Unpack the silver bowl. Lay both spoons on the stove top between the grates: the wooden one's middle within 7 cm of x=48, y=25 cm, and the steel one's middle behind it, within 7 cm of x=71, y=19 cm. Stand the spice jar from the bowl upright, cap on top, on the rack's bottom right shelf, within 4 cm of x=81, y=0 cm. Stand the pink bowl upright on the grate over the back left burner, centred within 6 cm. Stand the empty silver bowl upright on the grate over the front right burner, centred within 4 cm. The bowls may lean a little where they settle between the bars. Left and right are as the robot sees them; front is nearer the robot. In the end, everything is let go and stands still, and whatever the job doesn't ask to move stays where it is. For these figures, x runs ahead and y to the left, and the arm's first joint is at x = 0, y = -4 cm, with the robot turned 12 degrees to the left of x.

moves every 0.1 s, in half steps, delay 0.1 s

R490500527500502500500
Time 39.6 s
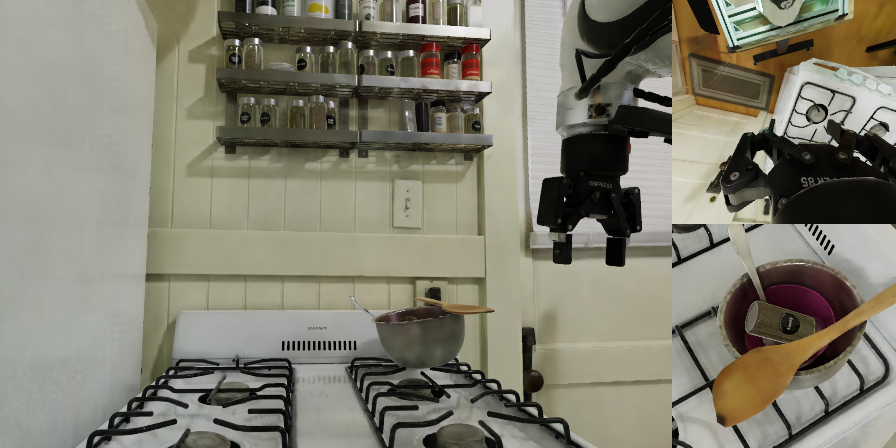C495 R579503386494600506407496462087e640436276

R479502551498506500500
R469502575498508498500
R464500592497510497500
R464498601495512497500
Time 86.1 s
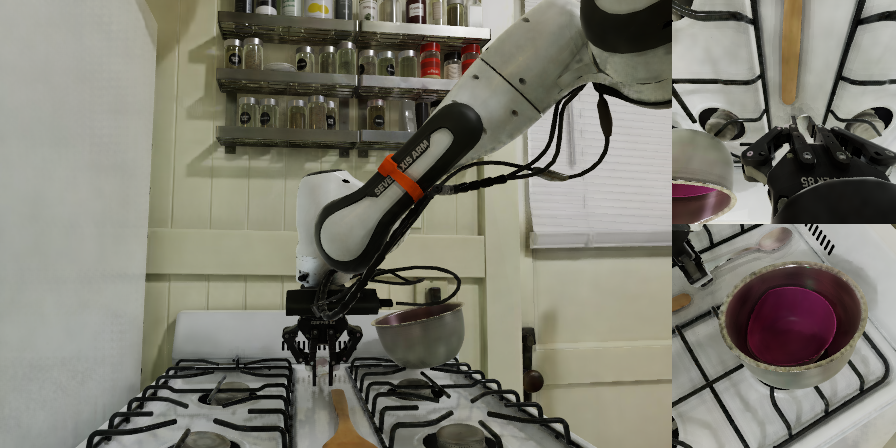C495 R494550438498597525400500492022e582440357

R485506511
R485506511
R487504512498496502514
R492502509498496502513
R497502505498498500513
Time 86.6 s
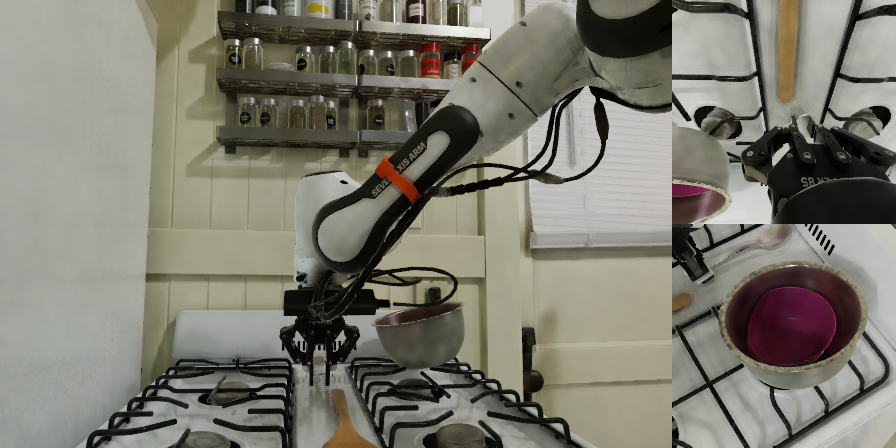C495 R492551440497597525400499490029e582441357

R502500500498500500506
R502498498
R503498497
R505498497
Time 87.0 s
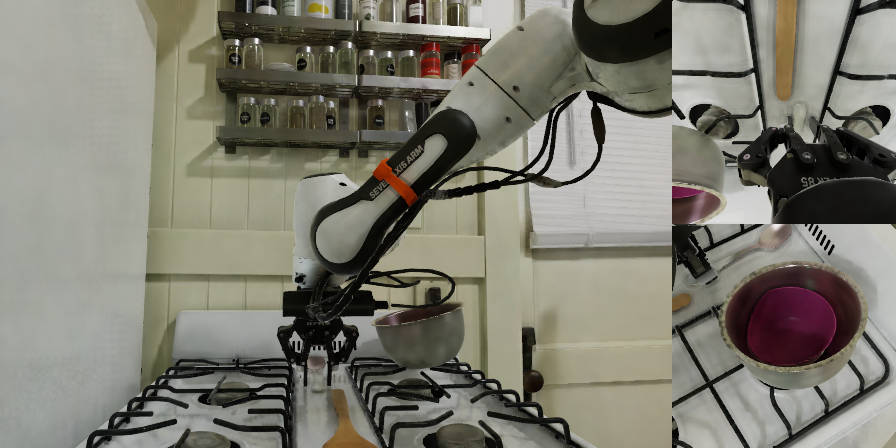C495 R492551440497597524401499490035e582442358

R505498497
R505498497
R505498497
R503498497
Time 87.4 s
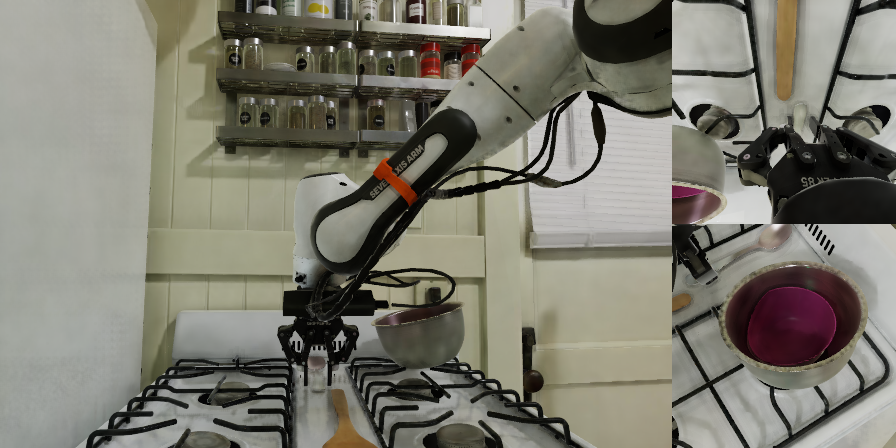C495 R492551440497597524401499490035e582442358

R503498497
hold
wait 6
R504462491498494500500
R506428483498488502500
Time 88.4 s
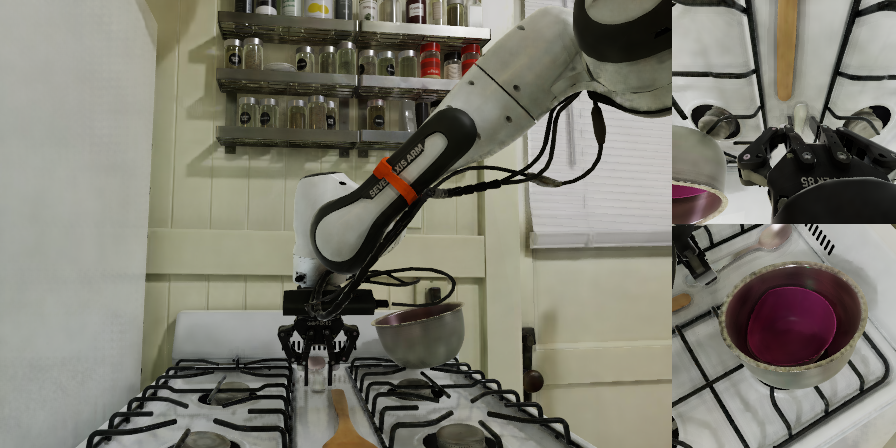C495 R492550440497597523401499490035e583441358

R520408484495474503500
R534404487493464503500
R555416491491456502485
R569432494489454504485
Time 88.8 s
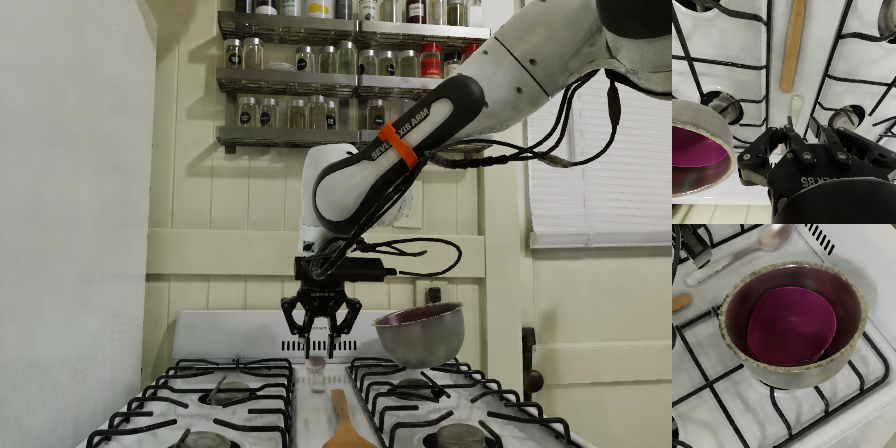C495 R493537438492598519403497477033e587437355

R576444498489452504488
R580450501491452504500
R579456503491454502500
R579458503493454503500
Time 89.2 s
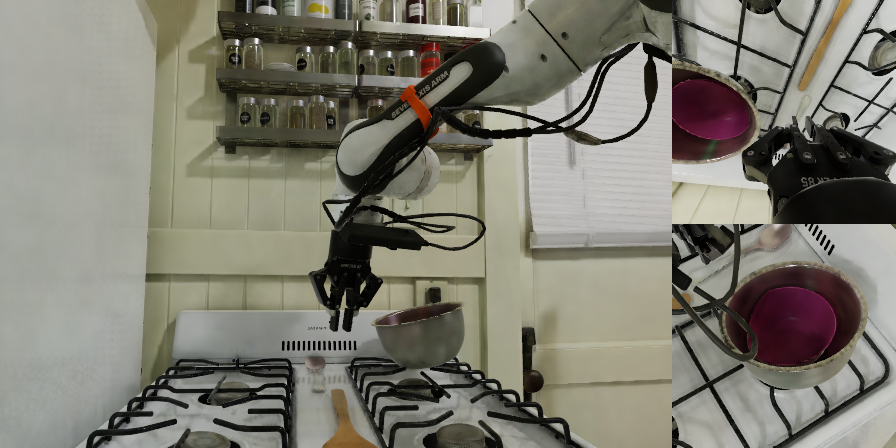C495 R504526440485599509413491451019e595432350

R579462503493454503500
R579466505493456505500
R558480504495470503500
R554486506496472501500
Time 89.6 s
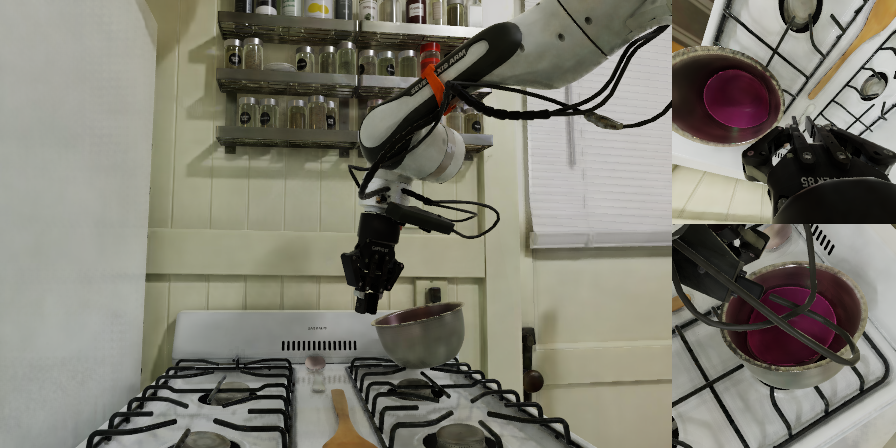C495 R514520440482598501425487435019e599430348

R550490507496474501500
R547490508496476501500
R538490512498482502500
R532496513498484502500
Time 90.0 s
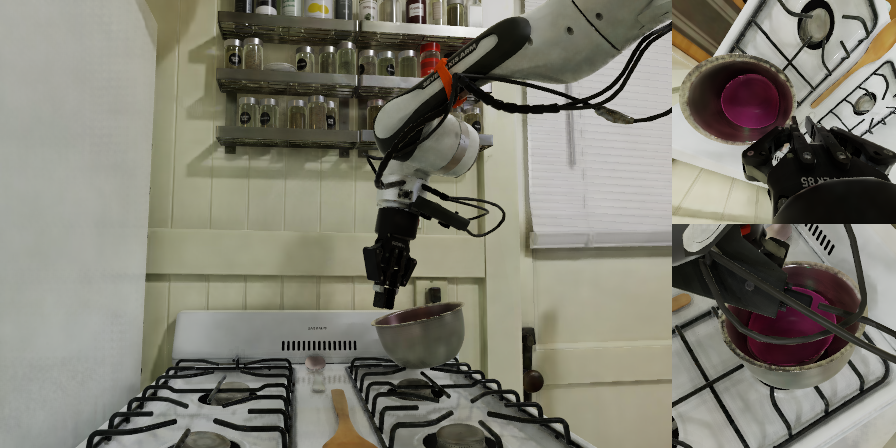C495 R521518440482598495436484425019e601429347

R526502514498486502500
R524506513498488502500
R523508515498490502500
R521508517498490502500
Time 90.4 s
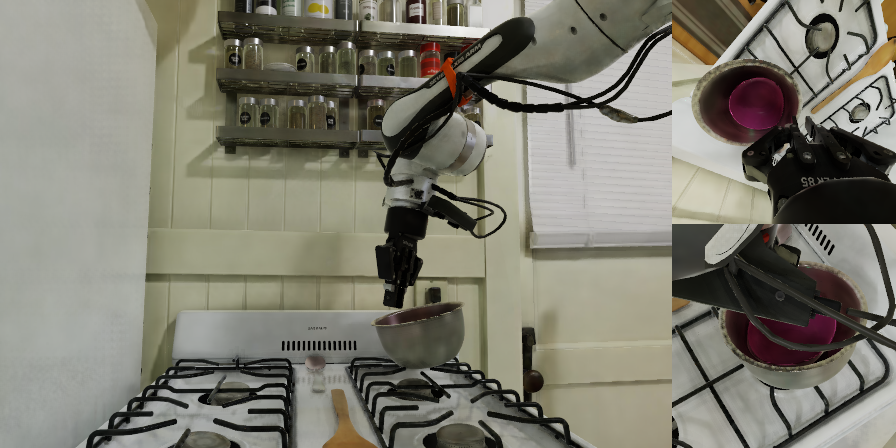C495 R525518441482598492443483420019e602429347

R521510517498490502500
R519510518498492502500
R512508519
R508508520
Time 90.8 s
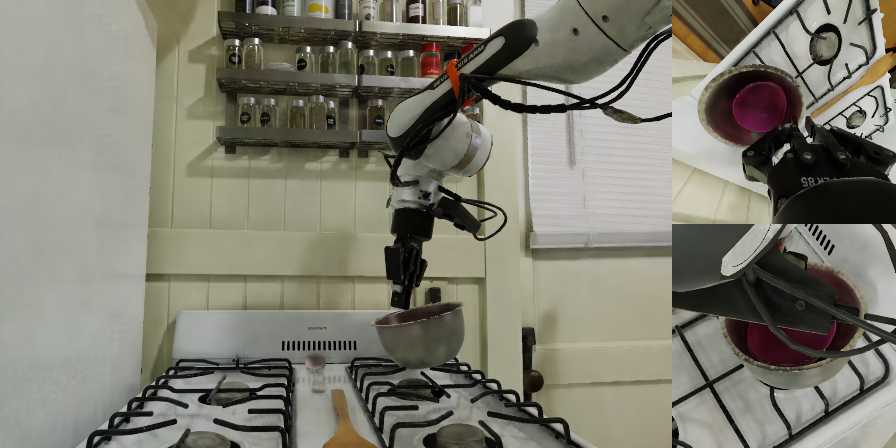C495 R528519441482598489448481417019e603429348

R504506519
R502506519
R500506518
R500506518
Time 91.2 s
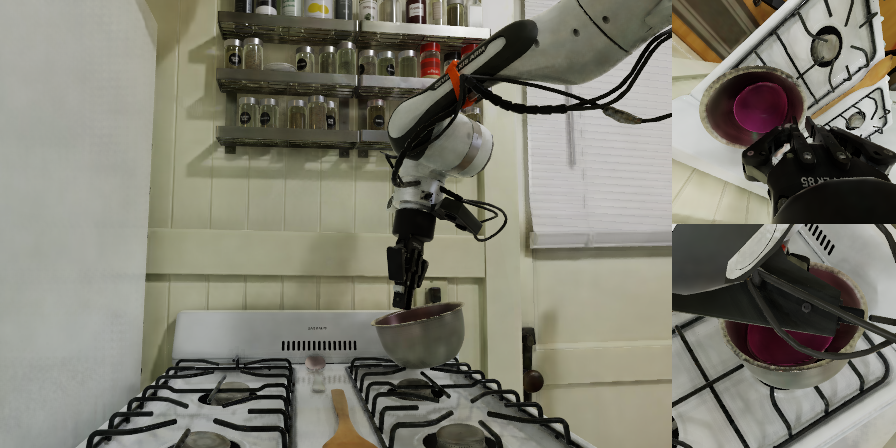C495 R528519441482598489449481416019e603429348

R501506516
R501506513
R502504509
R501500504
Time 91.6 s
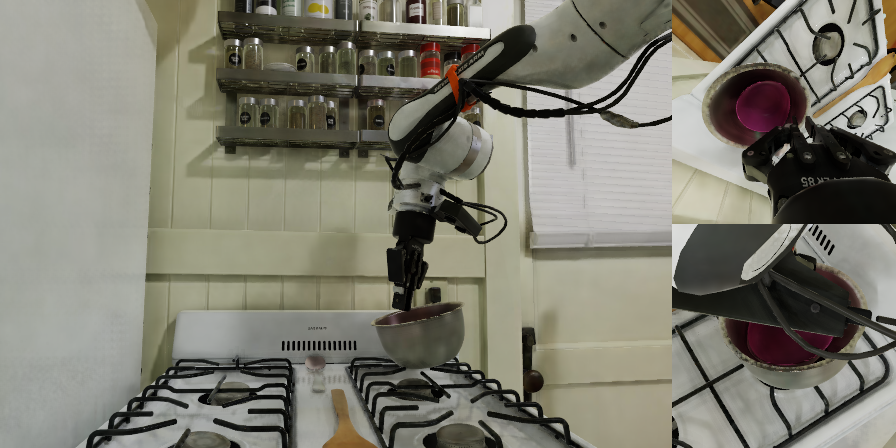C495 R528520443481598489448480417019e603429349

hold
hold
hold
hold
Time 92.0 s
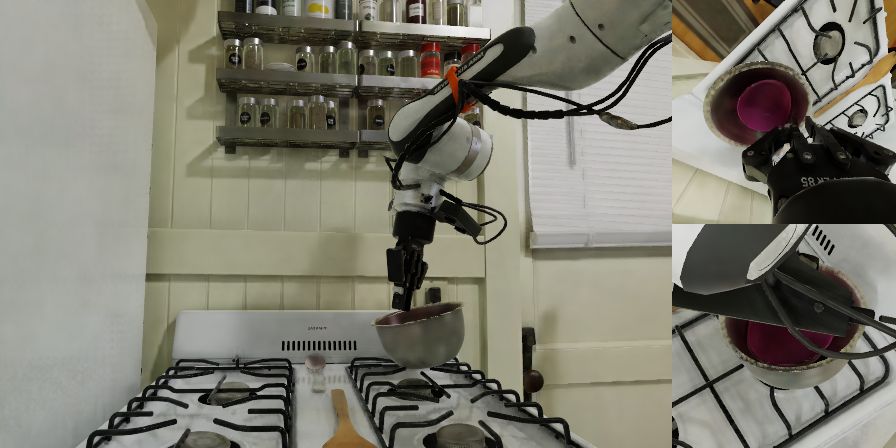C495 R528520443481597489448480417019e603430350

hold
R506524499504506499500
R510548502506512501500
R512572501506512501500
R515582497504510501500
R511566494502508500500
R507556495
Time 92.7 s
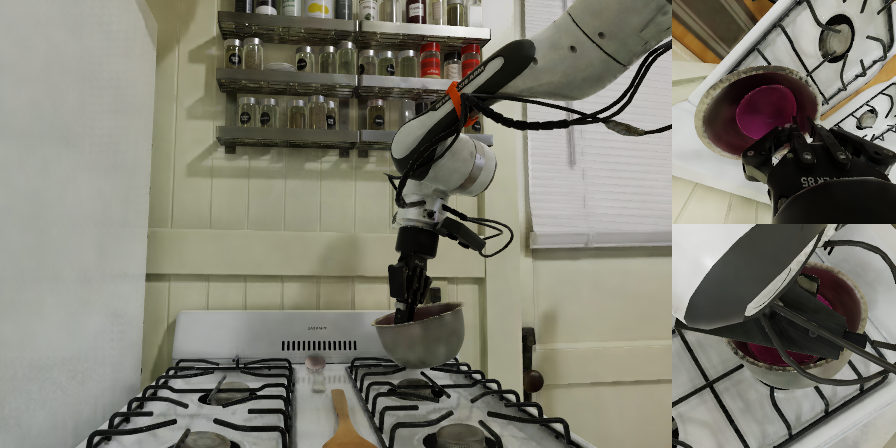C495 R529528443480598491445481419019e603430351

R505548497
R504536499
R506534501
R506532501
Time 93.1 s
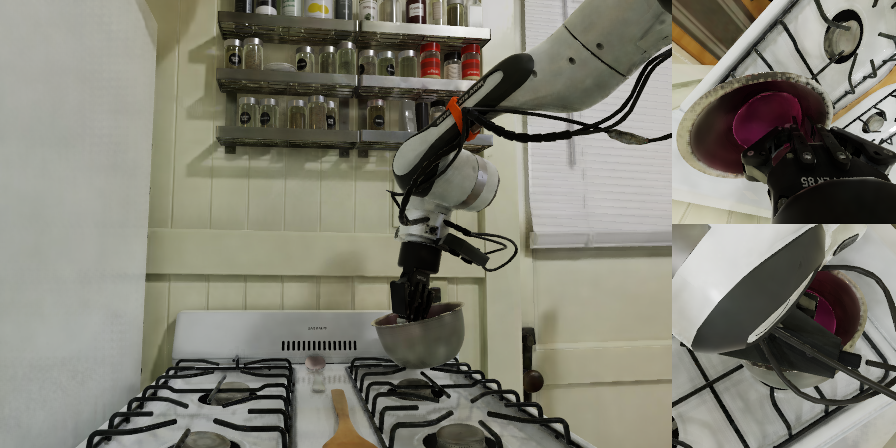C495 R530534443480597491443481420019e603431352

R506530501
R504524501
R504518501
R502514500
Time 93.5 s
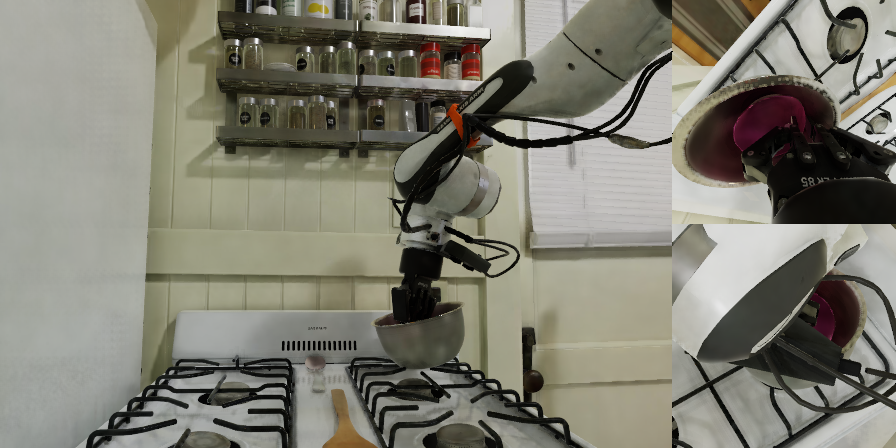C495 R531536443480597491443480420019e603431353

R502512498
R505510503510498494500
R510506508516498491500
R512502509517498489500
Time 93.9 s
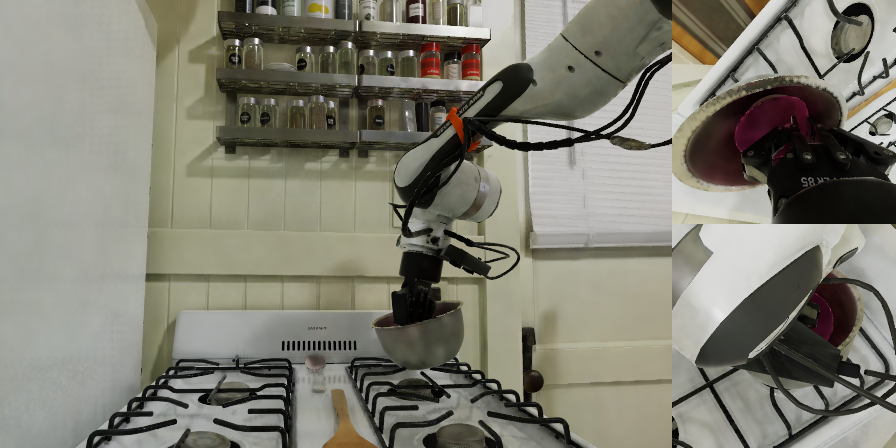C495 R531538444480598493443483419019e603431353

R514496509522498484500
R518492510527498481500
R516490503522500484500
R511490496512502490500
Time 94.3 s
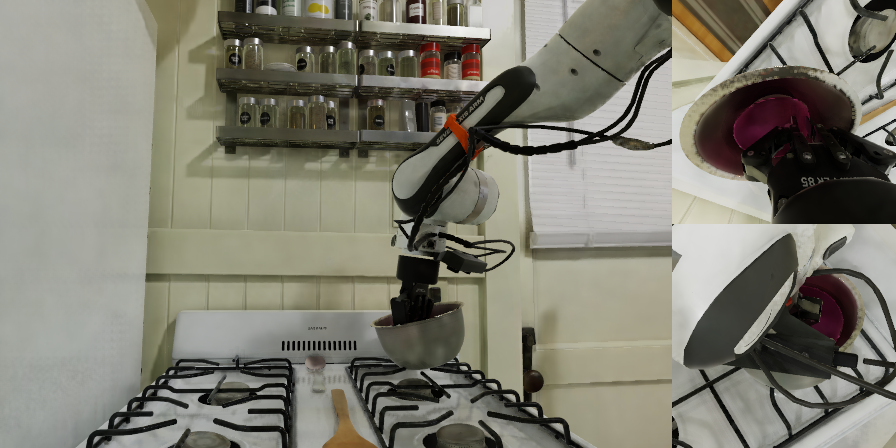C495 R532539447489599505445498417019e602431351

R511490494505502495500
R511490496
R511494496502502498480
R510496494502502498480
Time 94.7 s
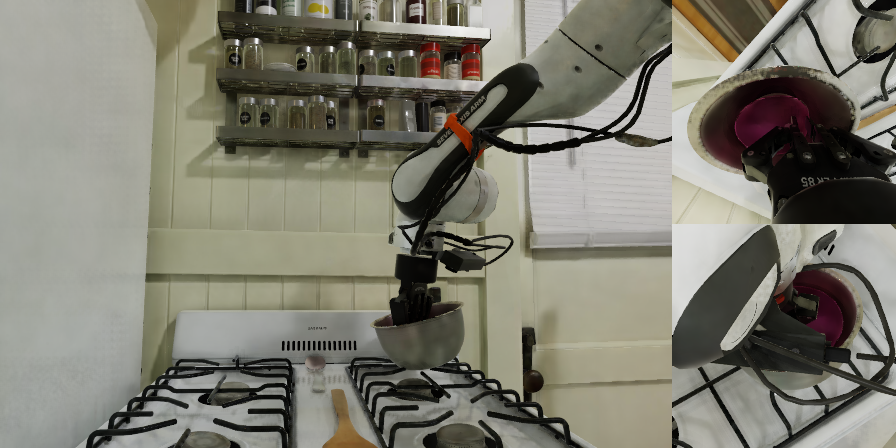C495 R532538447490599507445500417018e602430350

R507496495502502498483
R505494497502502498493
R502496498
hold
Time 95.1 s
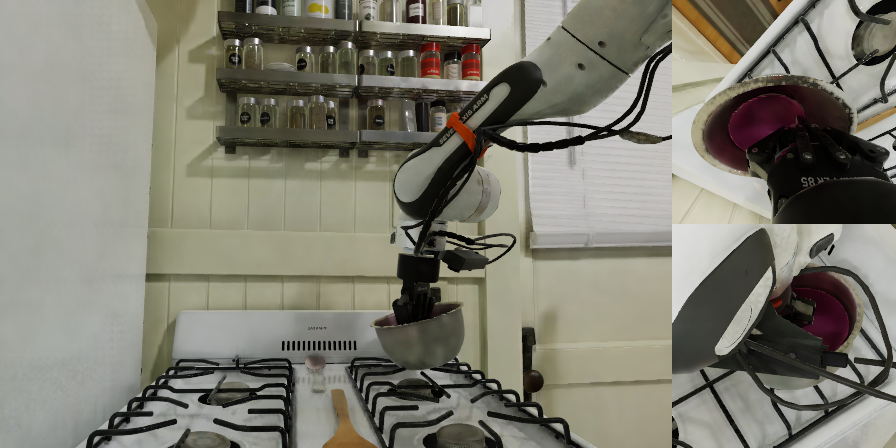C495 R533538446491599508444501417003e602429349

hold
hold
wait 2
R496454501
R493408503
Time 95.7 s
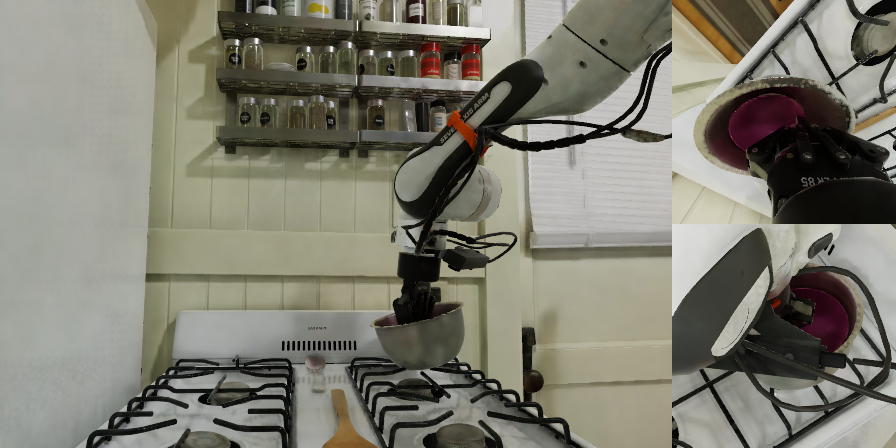C495 R533537446491599508444502417003e602429347

R476376499498498502497
R459362491495496503497
R434390484493494505497
R418426480490494506497
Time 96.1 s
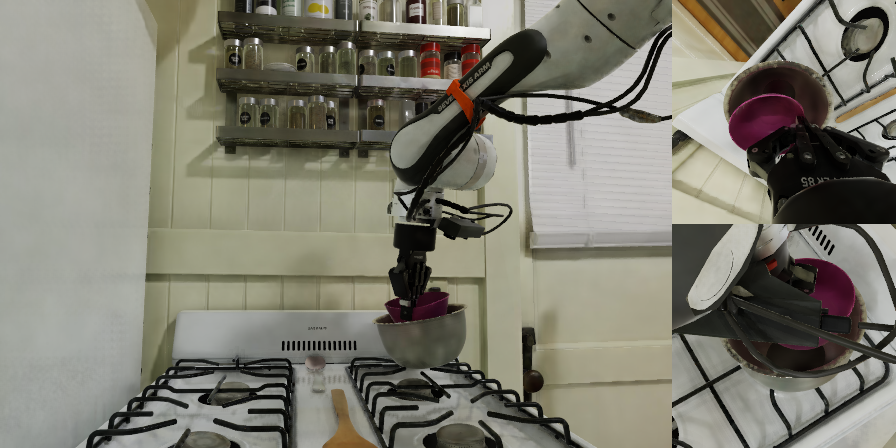C495 R531522447491599511444504417003e602427344

R406462480489494506497
R399484482487494505497
R396496488487494505497
R395502492487494505497
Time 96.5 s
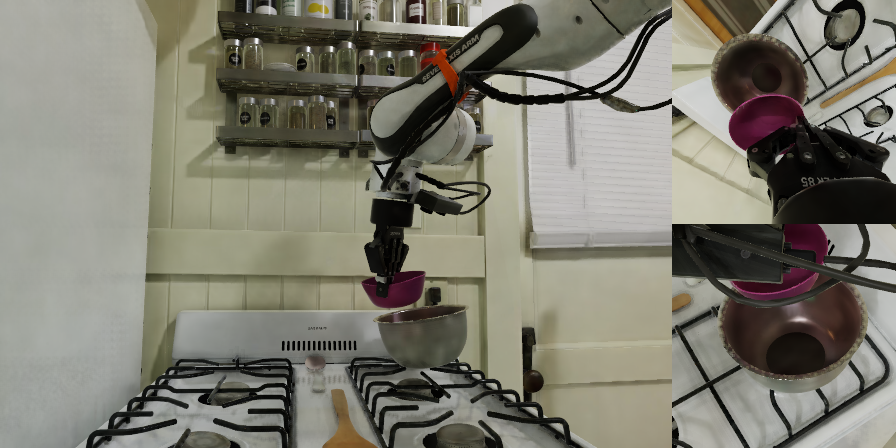C495 R517514443488599510447503415003e599428344

R396506496489494506497
R396508496489494504497
R398510497489494504497
R398512497491494502497
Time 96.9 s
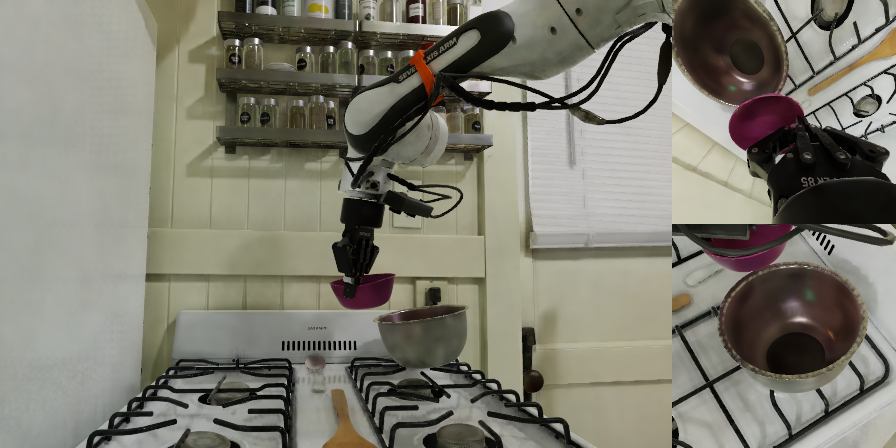C495 R502515440485599508449499414003e595431349

R398514497491494502497
R400516497491494502497
R400518497489494502497
R400520499489496502497
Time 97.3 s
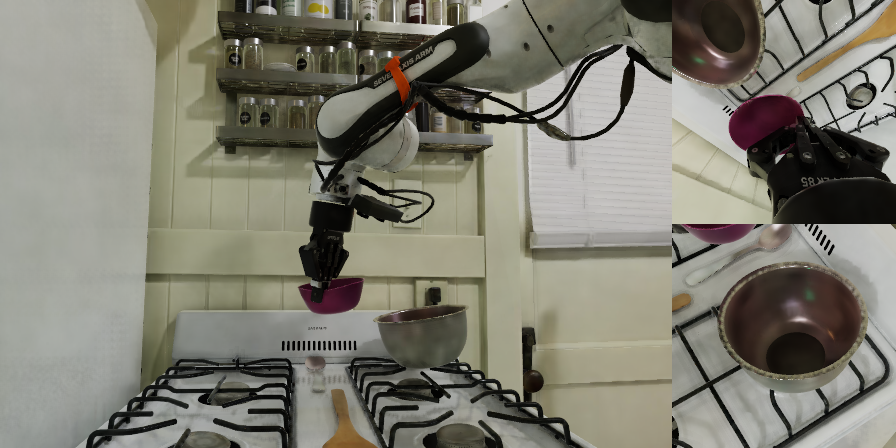C495 R488516438484598507452498412003e589436354

R400522499489496502497
R400524499491496502497
R402528499491494502497
R403528502491494502497
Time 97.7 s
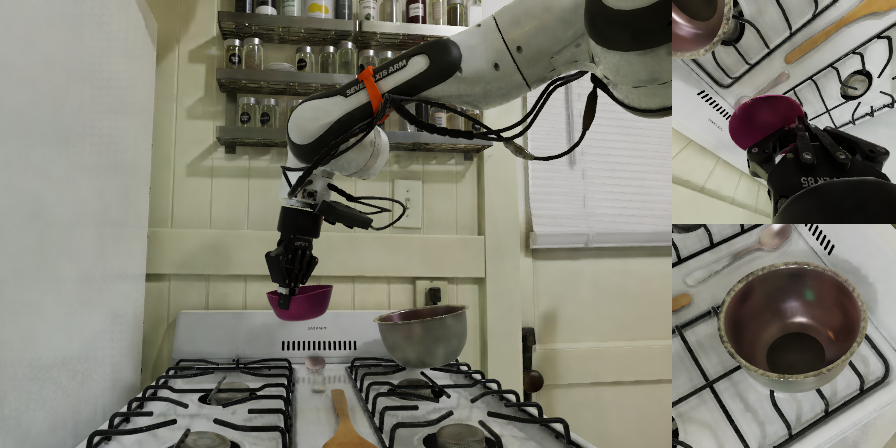C495 R474519435482598505454496411003e582443359

R405532502491496502497
R405534502491496502497
R407538503491496502497
R409542505491496502497
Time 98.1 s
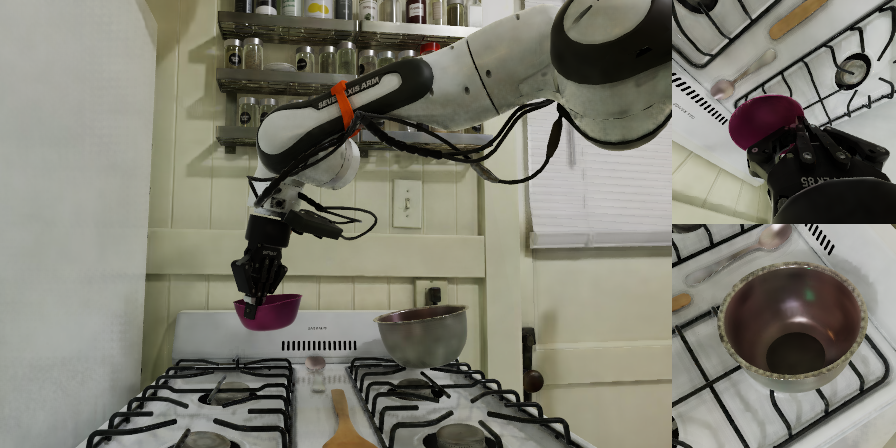C495 R461524433480598503457494410003e574451363

R437532509491498502497
R446538513492498500497
R456540513494498501497
R461540512494498501497
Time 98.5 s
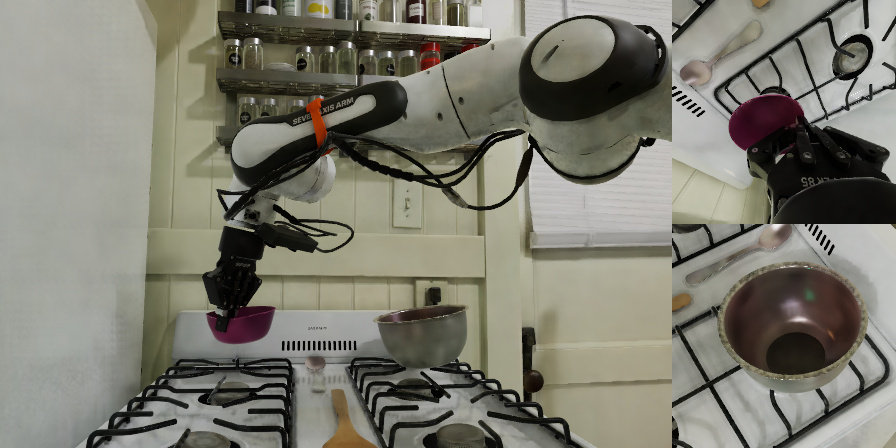C495 R452528432479598502459492409003e567458365

R473542511
R485542511
R495538513
R499532516
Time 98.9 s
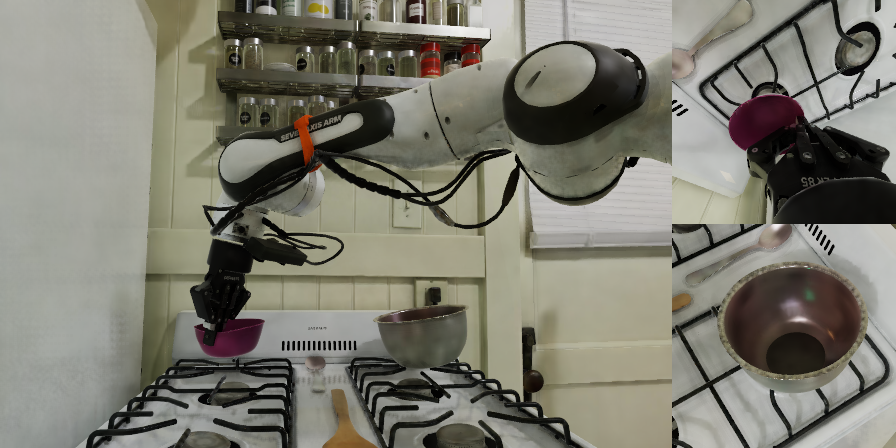C495 R448534431478598500460491409003e564464366

R499526516
R497520516
R497520516
R497524514
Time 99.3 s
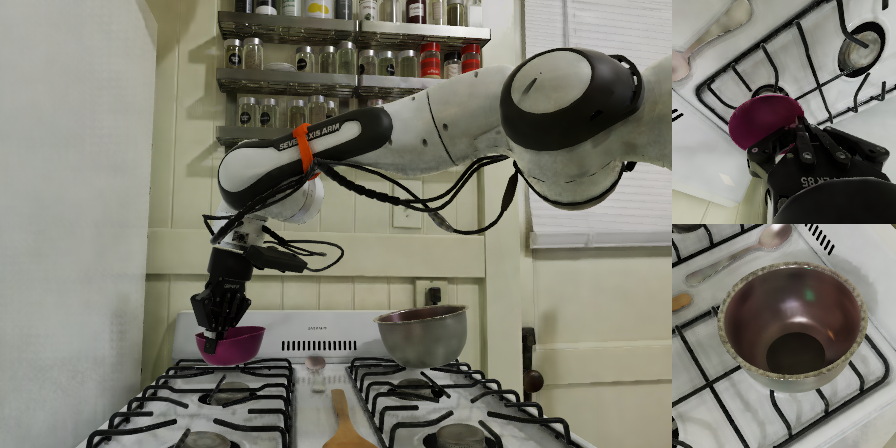C495 R448537432479598500459491409003e563465366

R497524514
R497522514
R499518512
R499514512
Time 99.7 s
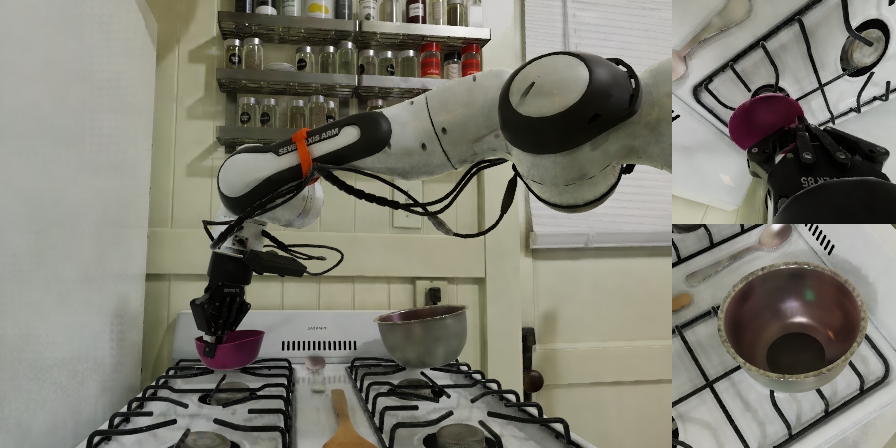C495 R448538432479598499459491409003e563466367

R499510512
R499510512
R499510512
R498508510500500502519
R498504508500498502519
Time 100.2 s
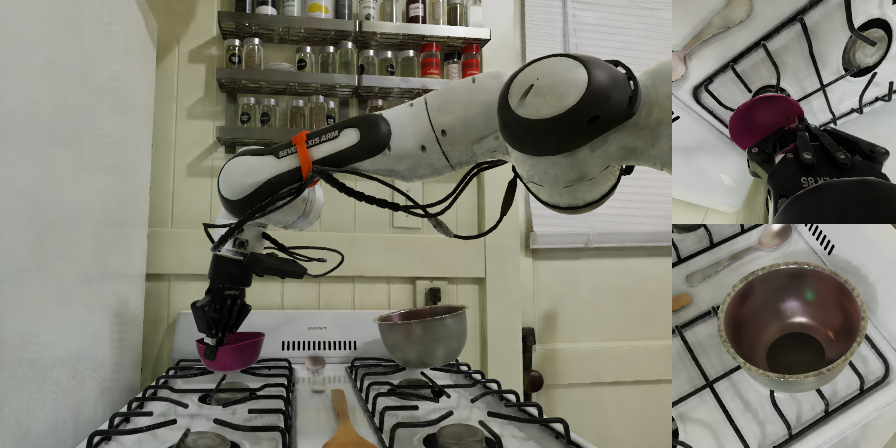C495 R448539432479598500459491409004e563466367

R497500505500498502517
R499498504498498500508
hold
hold
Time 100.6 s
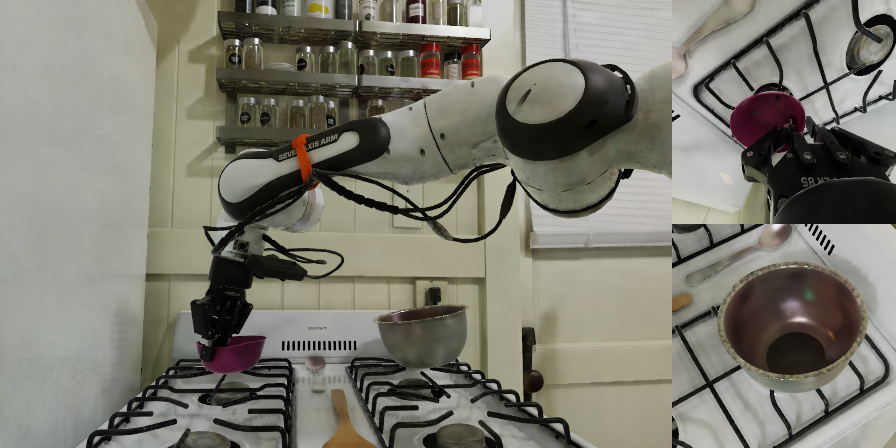C495 R447539434478598500459491409022e563468367

R502500492
R502500490
R502498490
R501498494
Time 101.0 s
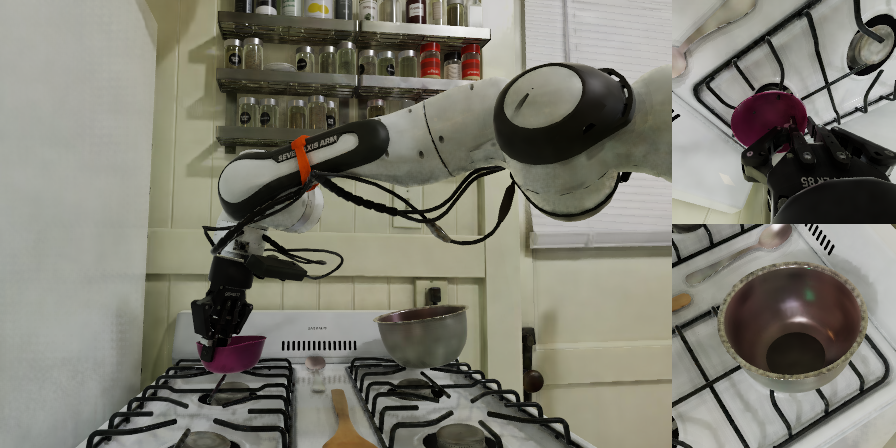C495 R448540434479598499460491409022e562468367

hold
hold
hold
hold
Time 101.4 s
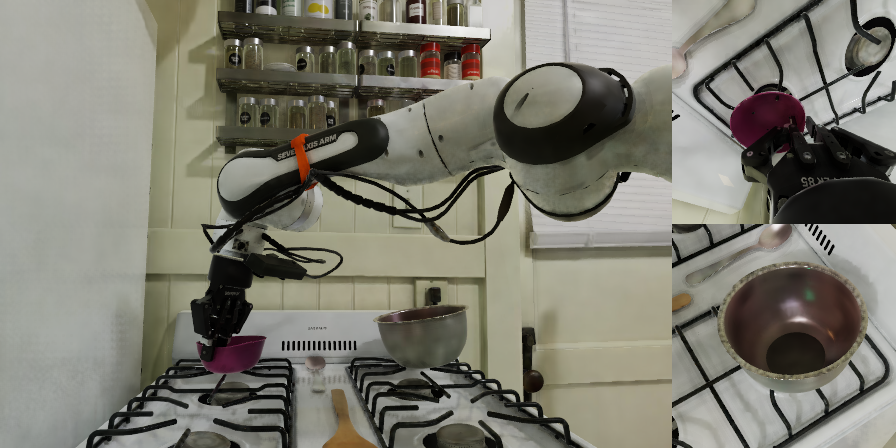C495 R448539433479598499460491409022e562468367

R506474499
R511446498
R535432497500500498500
R558426496502500492500
R583436495503500488500
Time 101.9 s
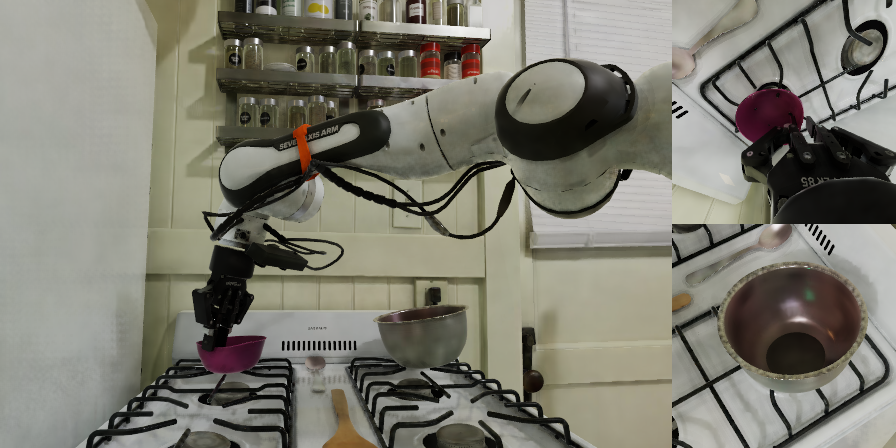C495 R449532434479598499459491409022e564465367

R598452491503500484500
R609468489502500482518
R616478486502498482518
R619484487504498480515
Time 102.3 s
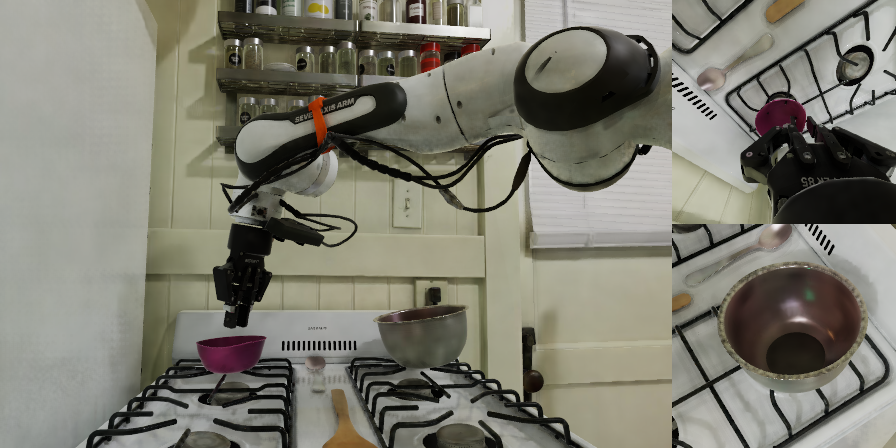C495 R459526435484599500459494409029e568459365

R624486486504500480506
R626486484504500480500
R626486484506500481500
R628486487506500481500
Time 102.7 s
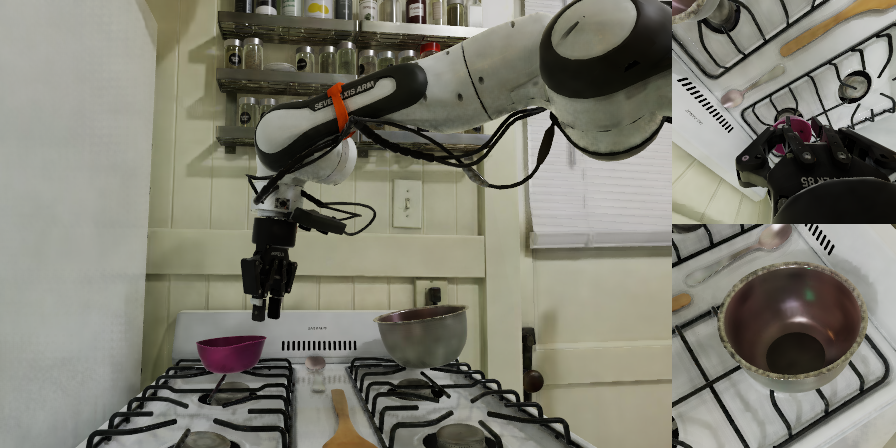C495 R472523435492600501459497409040e574450363

R628486487506500481500
R628488487506500481500
R628488487506500481500
R628490487506500481500
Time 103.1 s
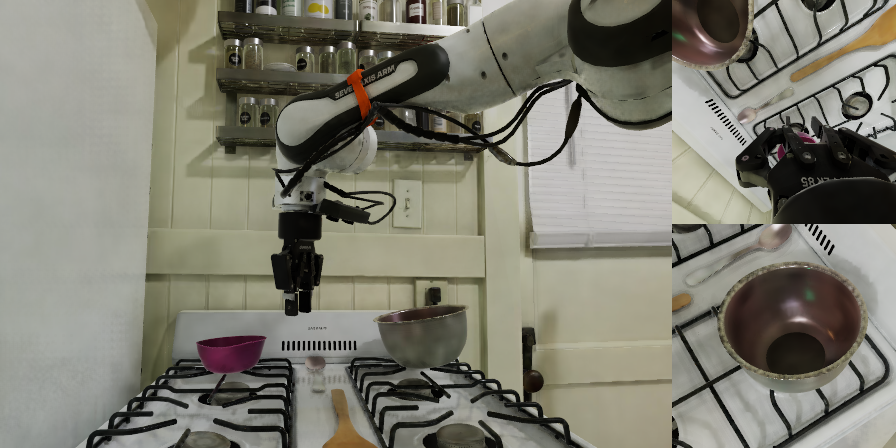C495 R487520434500600502460502409040e581442358

R628490487508500481500
R627490489508500481500
R627490489509500479500
R629490489509500479500
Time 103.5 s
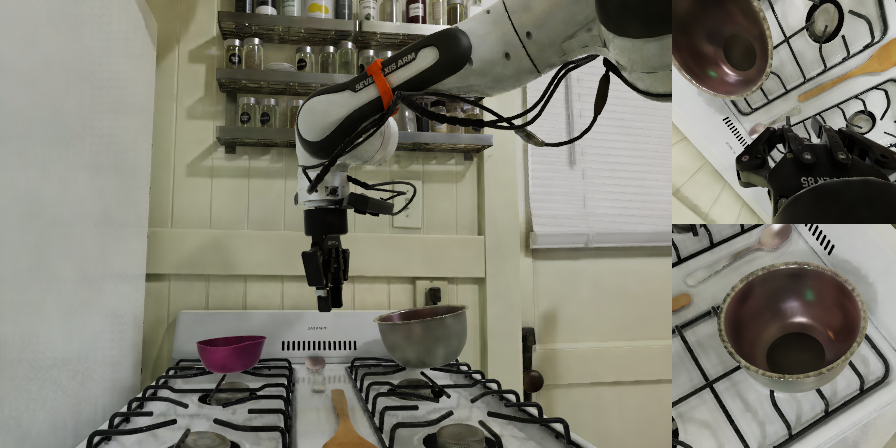C495 R501519434508600503460506409040e586437354

R627492491509498479500
R598494491507498485500
R594496492507500487500
R588496490507500487500
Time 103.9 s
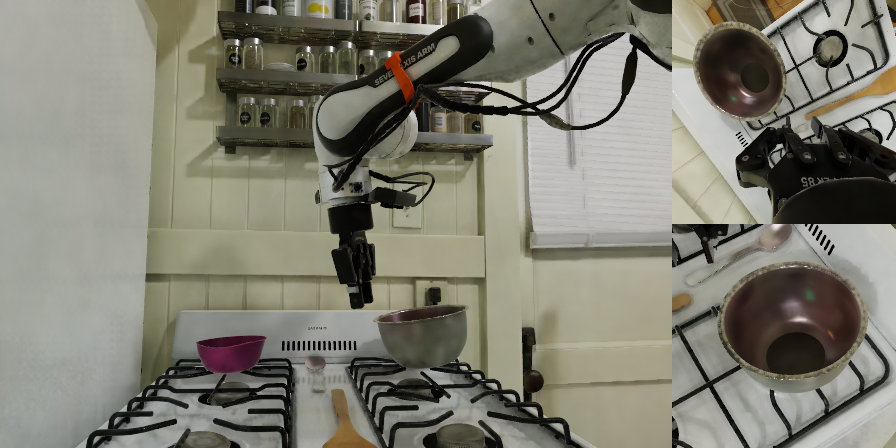C495 R513517434514599504461510408040e590433349

R588498492507500487500
R573498493506500489500
R567498492506500489500
R561498493506498491500
